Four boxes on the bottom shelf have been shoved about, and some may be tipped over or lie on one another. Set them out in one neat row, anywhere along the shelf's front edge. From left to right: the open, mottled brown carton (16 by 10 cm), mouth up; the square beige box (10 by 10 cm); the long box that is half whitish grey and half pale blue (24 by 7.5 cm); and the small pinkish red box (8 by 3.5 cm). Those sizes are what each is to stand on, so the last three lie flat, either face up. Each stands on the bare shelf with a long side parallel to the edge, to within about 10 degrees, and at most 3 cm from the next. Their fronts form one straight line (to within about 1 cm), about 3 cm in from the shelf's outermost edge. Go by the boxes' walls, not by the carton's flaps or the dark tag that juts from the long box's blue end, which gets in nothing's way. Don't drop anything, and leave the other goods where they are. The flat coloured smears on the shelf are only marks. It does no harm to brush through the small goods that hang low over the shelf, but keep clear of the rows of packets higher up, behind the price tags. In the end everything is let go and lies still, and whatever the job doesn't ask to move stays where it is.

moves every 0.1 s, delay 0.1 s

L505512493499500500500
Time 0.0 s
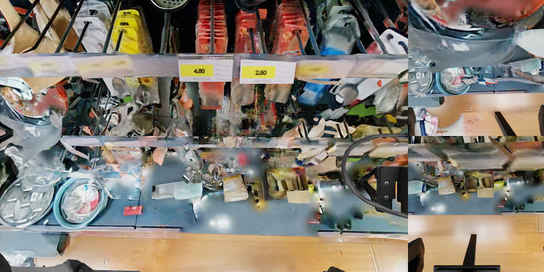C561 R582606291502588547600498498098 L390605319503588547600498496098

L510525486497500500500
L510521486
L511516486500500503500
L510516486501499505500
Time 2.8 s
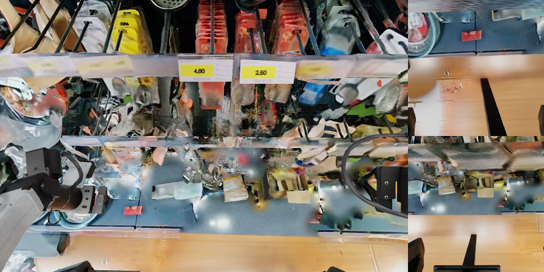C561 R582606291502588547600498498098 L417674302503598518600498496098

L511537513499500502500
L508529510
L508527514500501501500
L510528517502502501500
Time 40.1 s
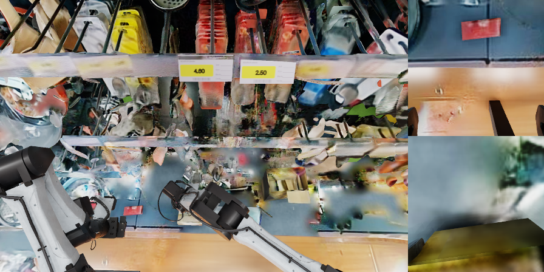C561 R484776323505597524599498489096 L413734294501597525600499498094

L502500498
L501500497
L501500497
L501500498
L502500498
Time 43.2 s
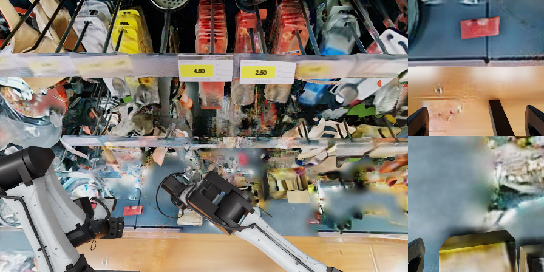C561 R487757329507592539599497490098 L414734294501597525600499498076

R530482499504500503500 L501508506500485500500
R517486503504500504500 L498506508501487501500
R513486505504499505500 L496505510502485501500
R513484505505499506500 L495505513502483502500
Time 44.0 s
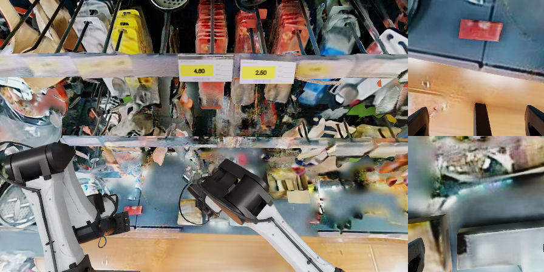C561 R510751321509593537599494489098 L416737296498597523598498519076

R523485498503498505500 L496507512501481502500
R516488502503499505500 L497506507500484501500
R516488504504499505500 L497507504499484501500
R517488503504498505500 L497507504499483501500
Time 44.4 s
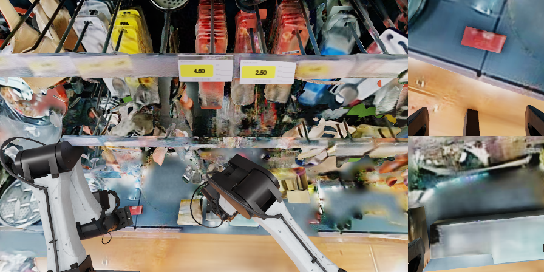C561 R521748317509593535599495489098 L417739300494597524595498533076

R525487498503498504500 L498509506499481501500
R518489502503498504500 L498507504499484502500
R518489506504498505500 L497507503499484502500
R520488508504497505500 L497507502498483502500
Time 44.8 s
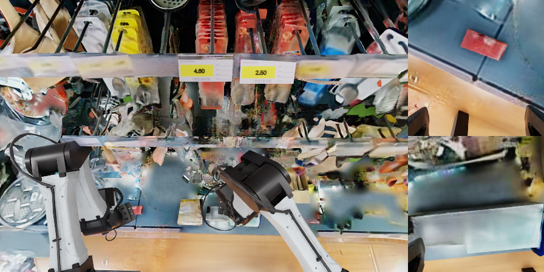C561 R532746313509594533599495490098 L417741302491597523589497545076

R527487507503497504500 L497508504499481502500
R520489509504498503500 L497506503499484502500
R520490512504497503500 L497507501498483502500
R521488515504496503500 L496508501498482502500
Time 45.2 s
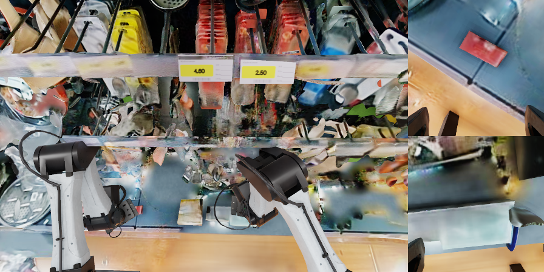C561 R543744312508594532599495489098 L418742304489597522583497556076

R528487516503496503500 L497509503498481502500
R523489516503497503500 L497507501498484502500
R522490516503495502500 L497506500498484502500
R523490518502494502500 L496507500498483502500
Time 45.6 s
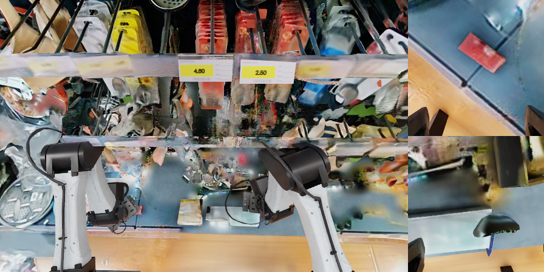C561 R553741314508594532599496488098 L419744306486597521574496567076

R530488521502494502500 L497508501498481502500
R524490520503496501500 L496507500498485503500
R524491516501495500500 L496507499497484503500
R524492514499494500500 L496507499497483503500
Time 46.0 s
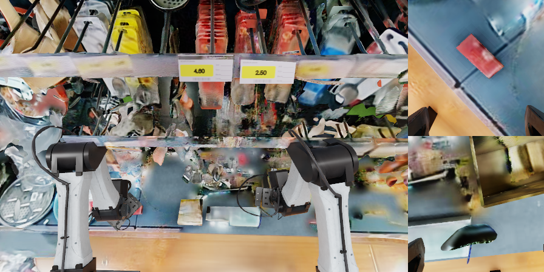C561 R564738318507594533599497488098 L419746308484597519564496577076

R532490516499495501500 L497508501497481503500
R528491517500496501500 L496506499497485503500
R526492516500495501500 L496506497497484503500
R525493515499494500500 L496507496496483503500
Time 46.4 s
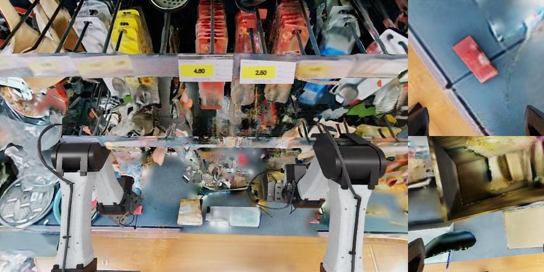C561 R575735322508594532599496489098 L420748311482597517553495585076

R531491517498494501500 L497508498497482503500
R527491515499496501500 L496507497497485503500
R527490516499496501500 L496506497497485503500
R527491514498495501500 L496507497497483503500
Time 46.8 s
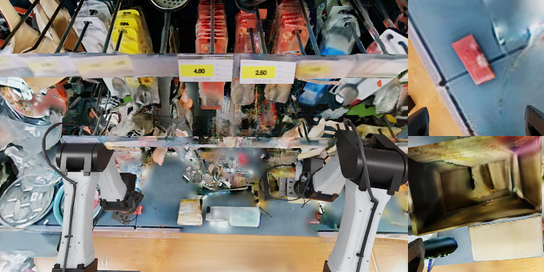C561 R585733326508595531599495490098 L421750312481597514541495591076

R531491516498495501500 L497508497496482503500
R525491514499496501500 L496506497496485504500
R527493512498496501500 L496507498496482504500
R527496511497496502500 L497508498496479504500
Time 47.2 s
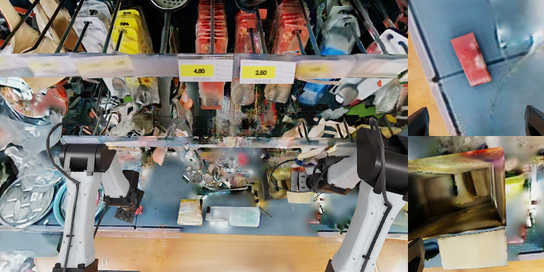C561 R596731329508595529599494492098 L422752314480597511528495596076

R520497510498496502500 L496507496496482504500
R514509508498497503500 L496508495496482503500
R504521501496497503500 L495508493495482504500
R499529501496497504500 L495509494495482504500
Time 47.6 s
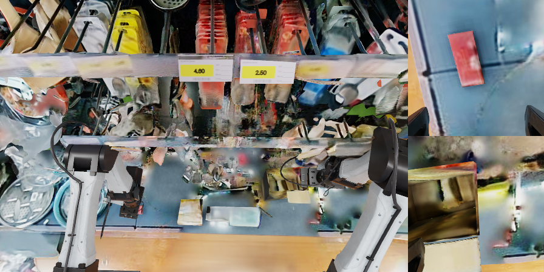C561 R604729333508596528600494493098 L423755316479597507512495599076

R497529498496498504500 L495506494496486504500
R496520497497499504500 L494508492496489504500
R496511499498499503500 L493510490495492504500
R498507502 L492512491495494504500
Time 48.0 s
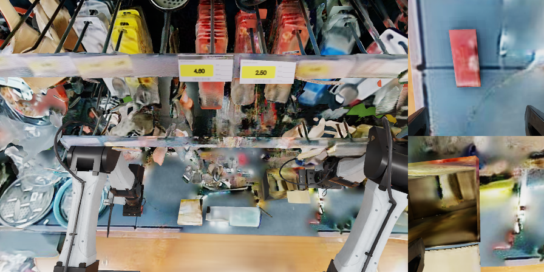C561 R604735333506597525600495495098 L423757317478598504499495600076

R498507502 L492510492496495504500
R498507501 L491509493496495504500
R497507500 L491509493497495504500
R497507501 L491509494497495504500
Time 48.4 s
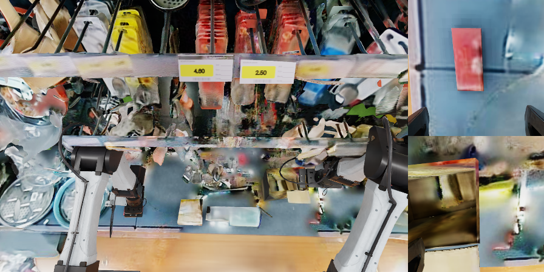C561 R604734333506597525600495496098 L423761317478598503496497600076

R498506501 L491507493496496504500
R498506501 L491504494497497504500
R498506502 L491501494497497504500
R498506502 L491500493497497504500
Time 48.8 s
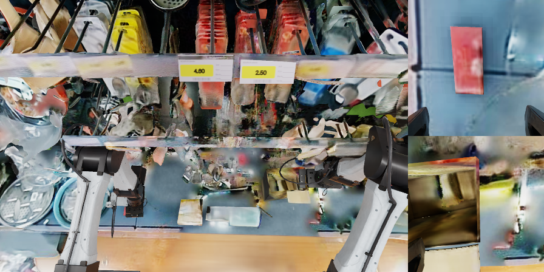C561 R604734333506597524600495496098 L423763317478598502494497600076

R498506502 L491500493497498504500
R498506502 L491500493497498504500
R498506502 L491500493496498504500
R498506502 L491500493497498504500
